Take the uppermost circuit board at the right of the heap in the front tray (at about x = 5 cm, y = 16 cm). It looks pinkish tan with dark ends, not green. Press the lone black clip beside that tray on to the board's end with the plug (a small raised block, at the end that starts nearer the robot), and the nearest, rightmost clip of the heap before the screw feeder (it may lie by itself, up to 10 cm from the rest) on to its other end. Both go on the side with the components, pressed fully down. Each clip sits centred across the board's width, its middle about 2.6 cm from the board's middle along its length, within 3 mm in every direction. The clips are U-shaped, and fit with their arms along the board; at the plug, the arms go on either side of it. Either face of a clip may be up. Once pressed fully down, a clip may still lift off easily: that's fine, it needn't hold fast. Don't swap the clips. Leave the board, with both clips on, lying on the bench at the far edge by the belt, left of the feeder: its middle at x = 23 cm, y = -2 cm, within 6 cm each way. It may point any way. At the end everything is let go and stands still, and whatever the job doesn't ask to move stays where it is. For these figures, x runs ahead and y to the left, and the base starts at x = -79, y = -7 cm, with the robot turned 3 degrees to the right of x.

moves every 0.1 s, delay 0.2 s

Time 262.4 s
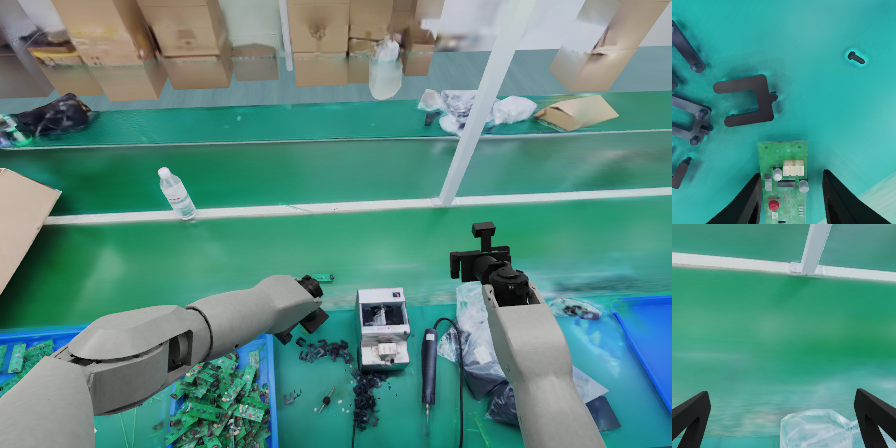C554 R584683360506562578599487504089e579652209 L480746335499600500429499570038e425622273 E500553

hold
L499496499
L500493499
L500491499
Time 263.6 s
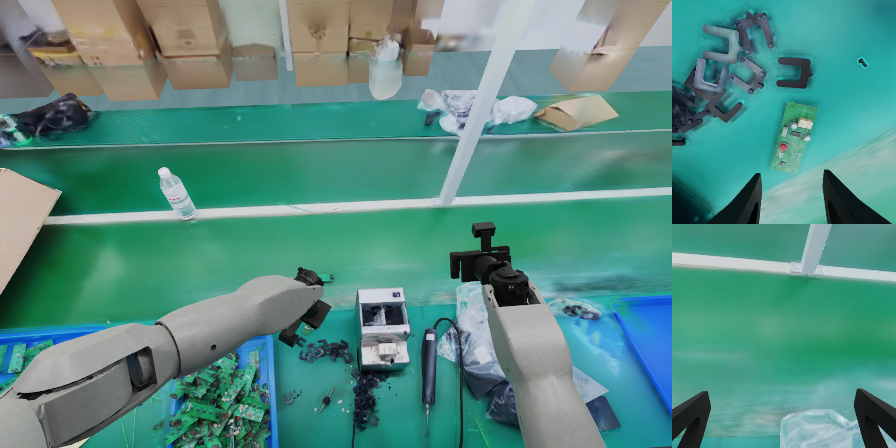C554 R584683360506562578599487504089e579652209 L480732328500600500411500545038e412623262 E500553

L488499466500482499495
L489502463499481499495e478499478
L487504460499482500500e479498479
L487504463499482500500
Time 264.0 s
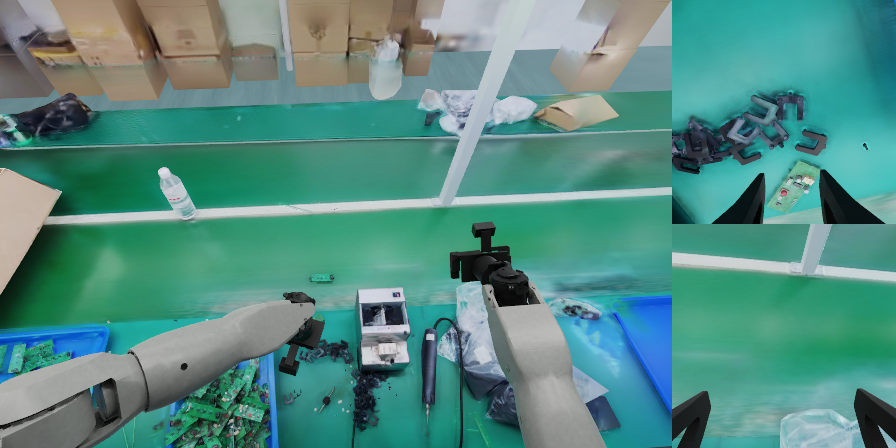C554 R584683360506562578599487504089e579652209 L477731315500600500402500520033e404624253 E500553

L488504465500481500500
L489505463499481500500
L490506463499484500500
L492505474499490500500
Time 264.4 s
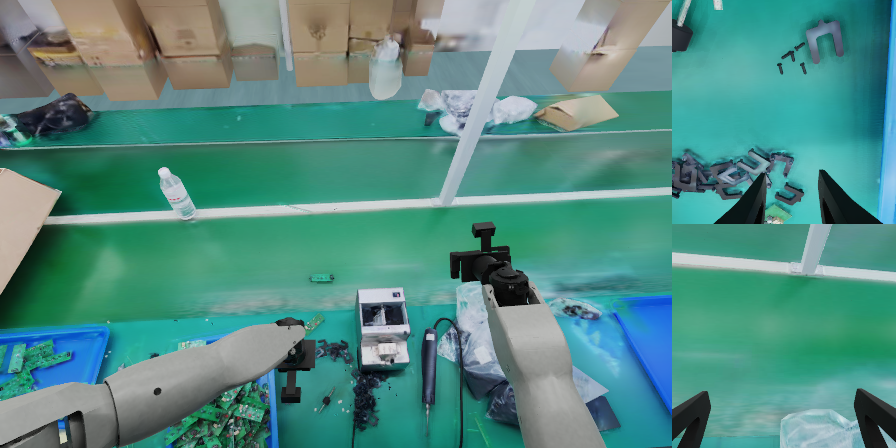C554 R584683360506562578599487504089e579652209 L473732301500600501400500494032e398624244 E500553

L493504481499492500500
L494503486500491500500
L495503486500491500500
L495504484499493500500
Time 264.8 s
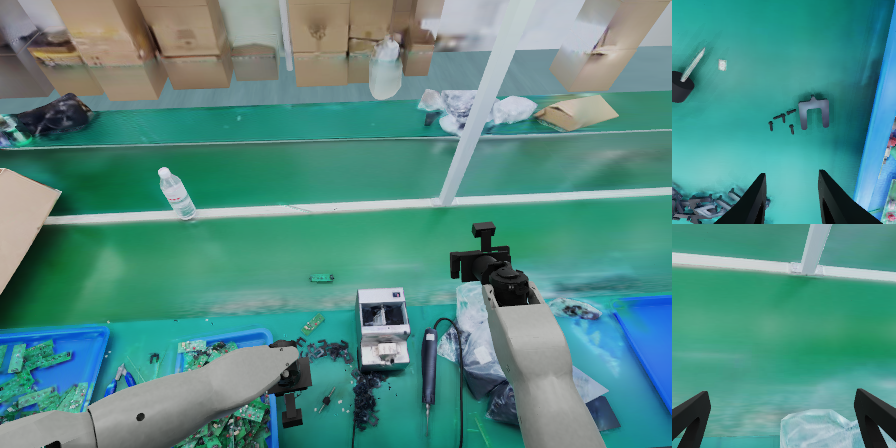C554 R584683360506562578599487504089e579652209 L471734293500600500402500480032e395625237 E500553

L496503489499497500500
L498504493
L499505496
L499506496
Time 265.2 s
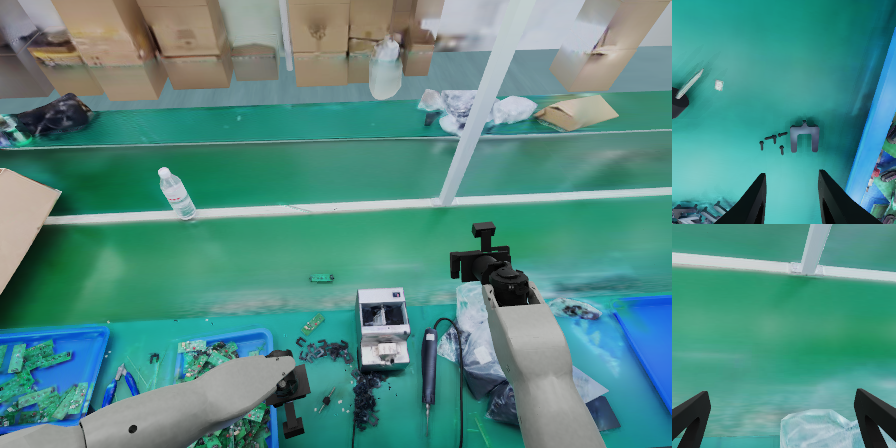C554 R584683360506562578599487504089e579652209 L470736287500600499403500474032e394625234 E500553

L499506495
L499506495
L499505496
L500503498
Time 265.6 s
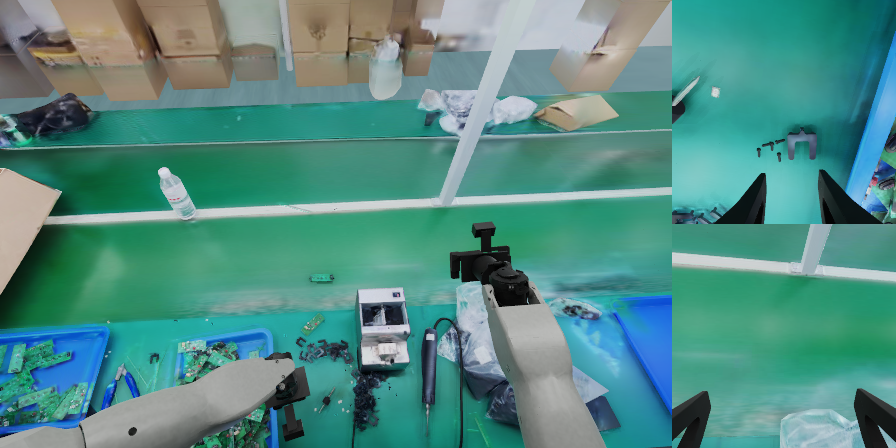C554 R584683360506562578599487504089e579652209 L470737286500600499404500473032e394625233 E500553

L500502499
hold
hold
hold
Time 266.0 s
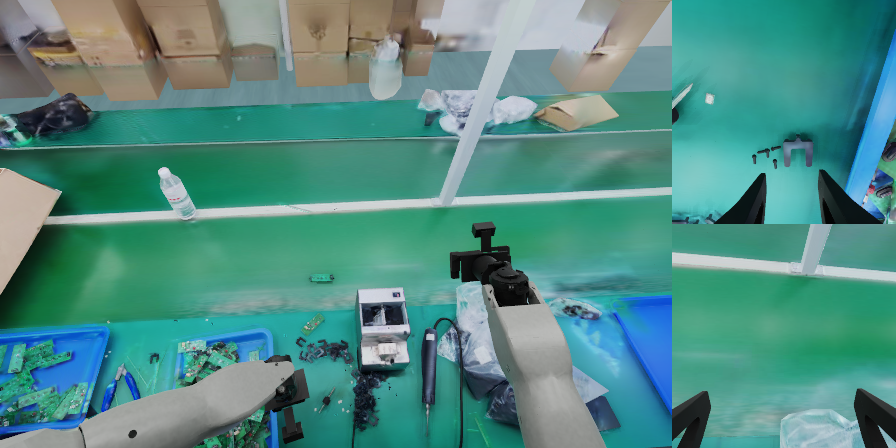C554 R584683360506562578599487504089e579652209 L469738286500600499404500473032e394626233 E500553

hold
L498507500
L496512499
L495514498500499501500
L500509497
L503507498
L501507499
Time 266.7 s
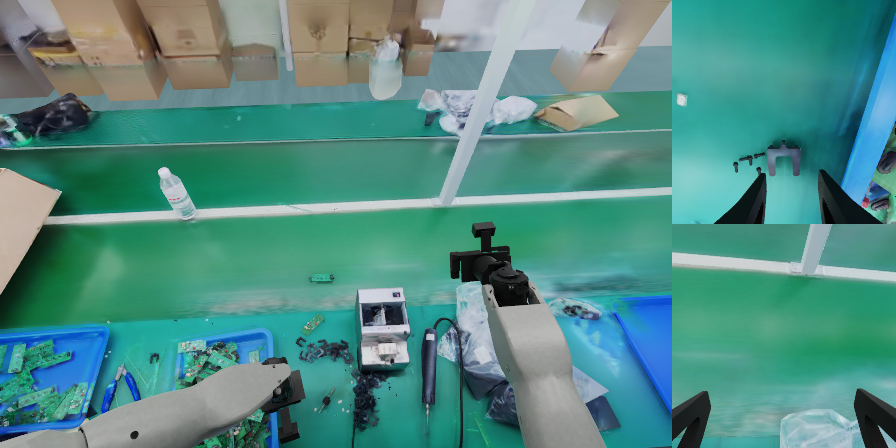C554 R584683360506562578599487504089e579652209 L467742286499600500404499472032e394626233 E500553

L501508500
L501507499
L500507499
L500508498
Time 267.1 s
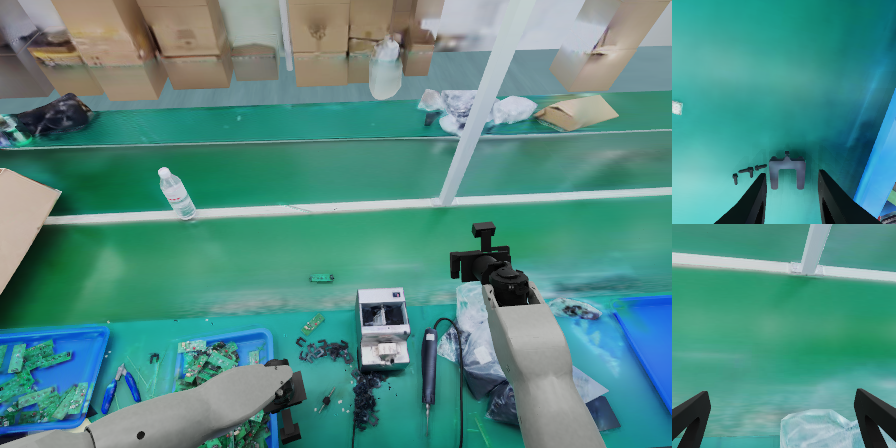C554 R584683360506562578599487504089e579652209 L467744286500600500404500472032e396627233 E500553

L499505498
L499503498
L499502498
L499502498
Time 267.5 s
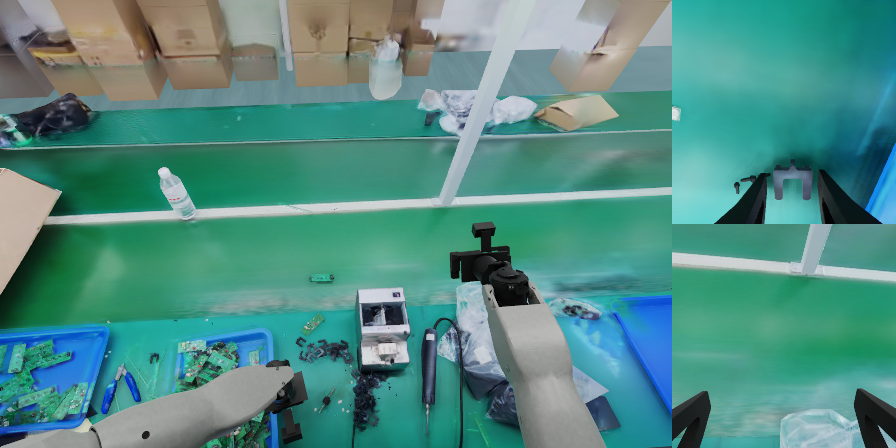C554 R584683360506562578599487504089e579652209 L468746286500600500404501472032e397628233 E500553

L499501498
L499501498
L498501498
L499501498
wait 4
L499500499500500500479
L499500499500500500479
L500500500500500500490
L501500500500500500491
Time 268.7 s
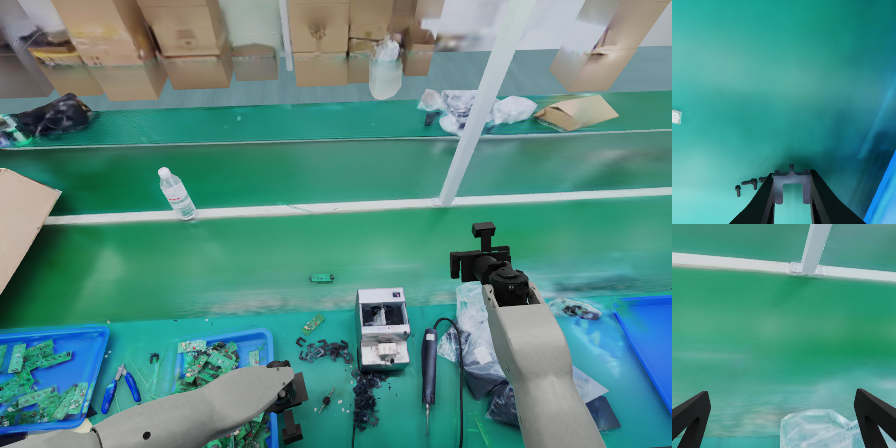C554 R584683360506562578599487504089e579652209 L468746286500600500404500472021e397628233 E500553

L500500500500500500491
L499497500
L500493500
L502490501
L504489503
L503479510500508499490
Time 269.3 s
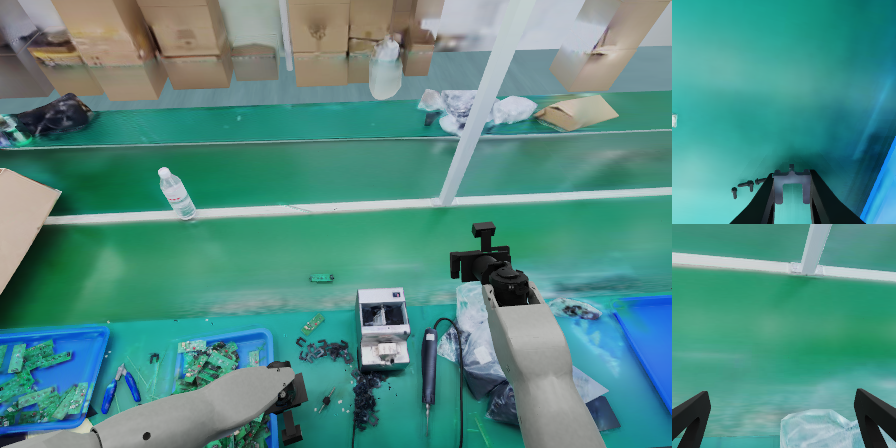C554 R584683360506562578599487504089e579652209 L468745285499600500404499473021e396628233 E500553

L504468517500515499490
L506468531502518499490
L507475540503519499490
L509484544502519499490
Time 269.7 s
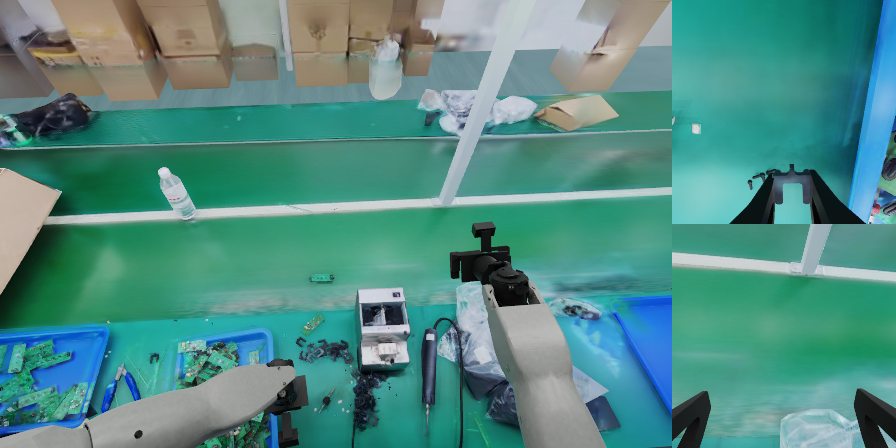C554 R584683360506562578599487504089e579652209 L470737286499600497400499490021e395625236 E500553

L511490545502519498490
L511494530502511498490
L513494530501511498490
L513495534500516498490
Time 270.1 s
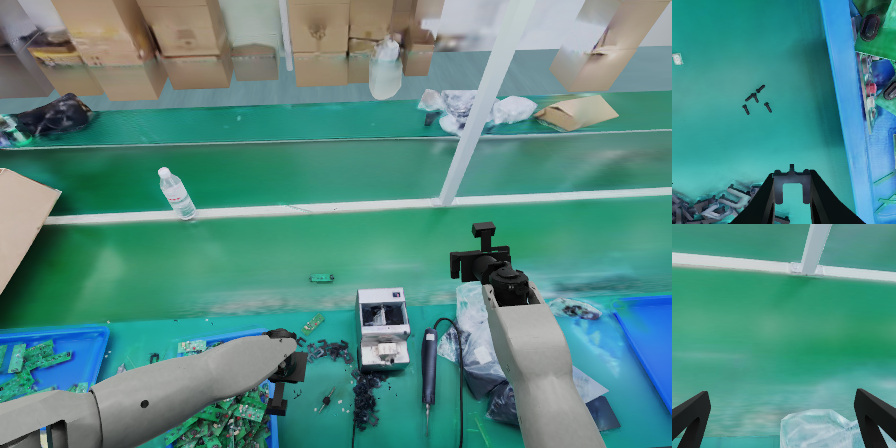C554 R584683360506562578599487504089e579652209 L469734301498600500401498514021e396622245 E500553

L510495529501511499490
L512492535502511499490e512489532
L514495537501516498490e515485538
L510496532501513499490e513487532
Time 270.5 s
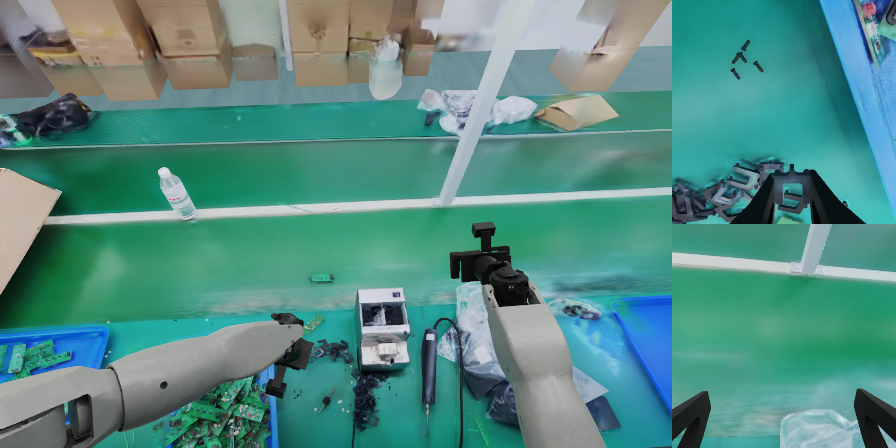C554 R584683360506562578599487504089e579652209 L472734309499600498404500529021e400621254 E500553

L512492541503513499490
L513494544502517498490
L511495532502512500490
L511495528501509500490
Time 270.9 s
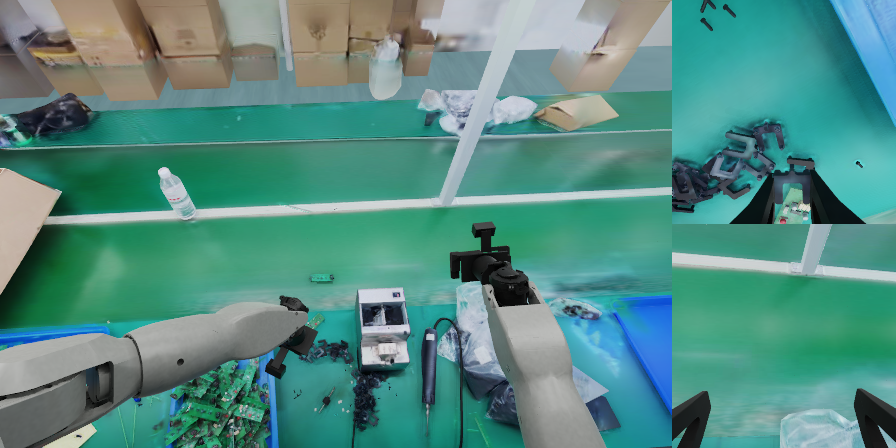C554 R584683360506562578599487504089e579652209 L473735320500600498413501550021e405617264 E500553

L514498522499511498490
L508498527501512500490
L510494523502507499490
L509497518501505499490
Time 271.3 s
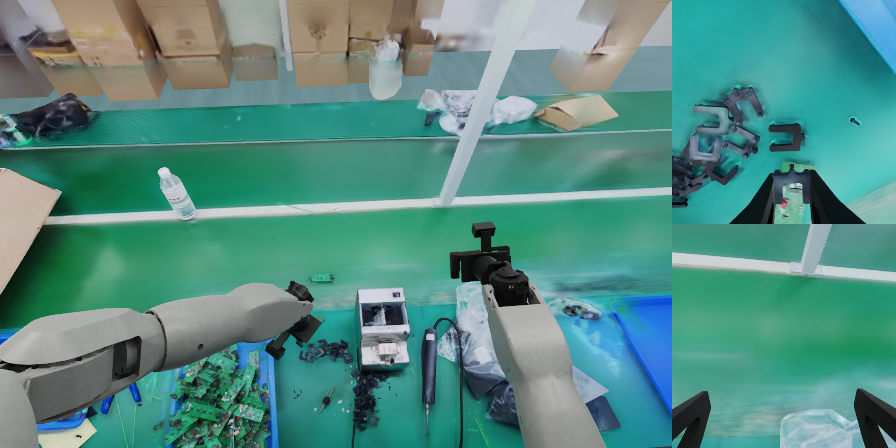C554 R584683360506562578599487504089e579652209 L474737327498600498422500562021e411615271 E500553

L508502513500505498490e511505502
L508504511501505499490e511508499
L507505502
L506504498
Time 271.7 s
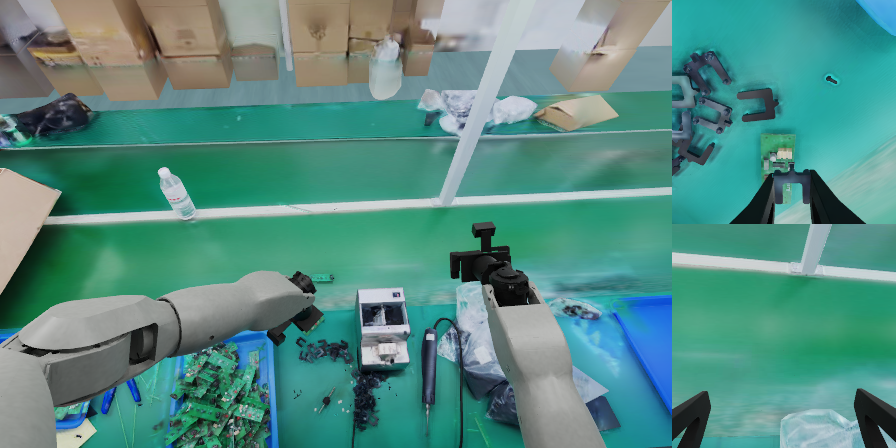C554 R584683360506562578599487504089e579652209 L476737334498600501426498568021e415615274 E500553

L507504498
L505504499
L506505499
L506504499e504508494
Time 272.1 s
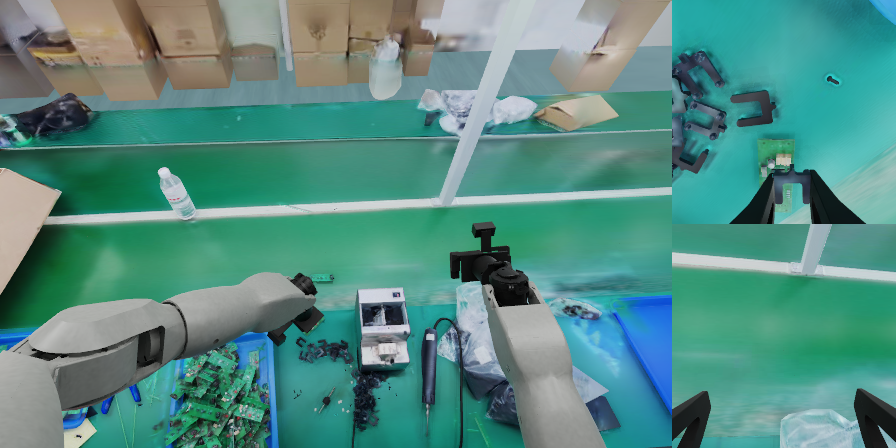C554 R584683360506562578599487504089e579652209 L476740333498600500426499568021e417617273 E500553

L506501500e503507494
L506500497
L504497500
L505496502
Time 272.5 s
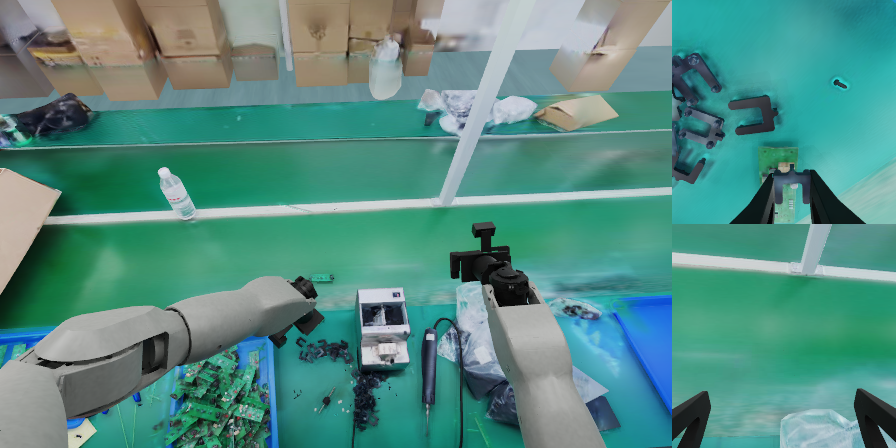C554 R584683360506562578599487504089e579652209 L476742332499600500427499568021e417619272 E500553

L504496502
L504496502
L503497502
L502498502
hold
